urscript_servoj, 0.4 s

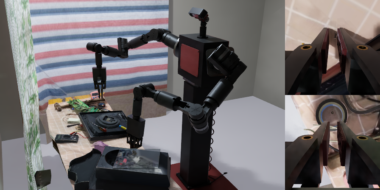R joints -73 40 98 -96 67 111 -40, 492 -441 76, -1 1 -100, 94 -34 -1, 10. L joints 42 64 -48 -87 -54 90 89, 485 292 -4, 7 -4 -100, -47 88 -7, 12. Camera 936 1676 867, -32 -88 -34, -94 34 0
servoj([-1.2669, 0.6931, 1.7183, -1.6785, 1.1711, 1.9303, -0.7033]) # right
rq_move(224) # right
servoj([0.7352, 1.1155, -0.8398, -1.5147, -0.9460, 1.5718, 1.5576]) # left
rq_move(221) # left

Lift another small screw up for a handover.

rq_move(218) # right
servoj([0.7552, 1.1325, -0.8685, -1.5125, -0.9207, 1.5844, 1.5716]) # left
rq_move(212) # left
